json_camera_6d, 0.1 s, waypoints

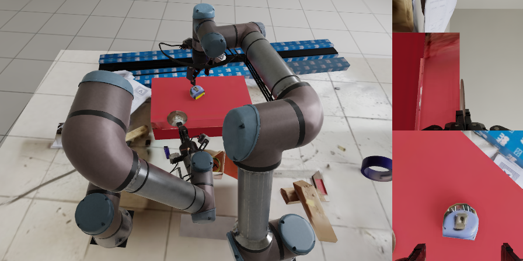R 19 -234 995, -2 57 82, 69 -59 42, 87. L -73 -25 975, -32 -78 54, 2 -57 -82, 3. Camera 939, 2 -57 -82
{"right": {"position": [0.019, -0.234, 0.995], "rotation": [-0.723, -0.579, 0.377, 0.691, -0.586, 0.423], "gripper": 0.087}, "left": {"position": [-0.073, -0.025, 0.975], "rotation": [-0.946, 0.253, -0.202, 0.021, -0.574, -0.819], "gripper": 0.003}}

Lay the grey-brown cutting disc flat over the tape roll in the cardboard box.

{"right": {"position": [0.018, -0.234, 0.995], "rotation": [-0.727, -0.575, 0.376, 0.686, -0.591, 0.424], "gripper": 0.086}, "left": {"position": [-0.066, -0.033, 0.944], "rotation": [-0.944, 0.258, -0.205, 0.019, -0.578, -0.816], "gripper": 0.000}}
